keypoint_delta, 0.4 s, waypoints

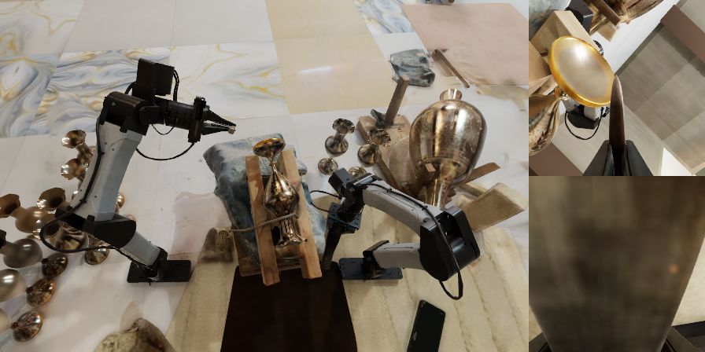R 255 878 313, -14 98 -17, 93 7 -36, 44. L -78 484 424, 95 33 0, 24 -71 66, 8. Camera 942, 1 86 51, 100 -1 0

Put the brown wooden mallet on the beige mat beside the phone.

R553399501504496545458505564 L566499463498503447497491461
